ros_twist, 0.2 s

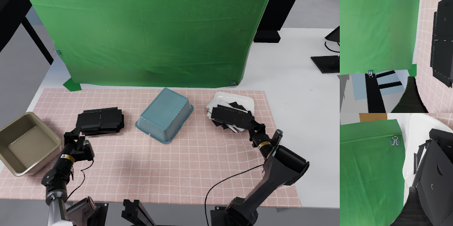R 409 -446 89, 95 12 -28, -28 -2 -96, 46. L 279 347 209, 96 2 -29, -29 -1 -96, 49. Camera -101 -39 941, 56 1 -83, 2 -100 0

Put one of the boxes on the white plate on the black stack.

right_twist: {linear: {x: -0.002, y: 0.000, z: -0.006}, angular: {x: 0.11, y: 0.00, z: -0.03}}
right_gripper: {position: 0.017}
left_twist: {linear: {x: 0.000, y: 0.000, z: 0.000}, angular: {x: 0.00, y: 0.00, z: 0.00}}
left_gripper: {position: 0.049}
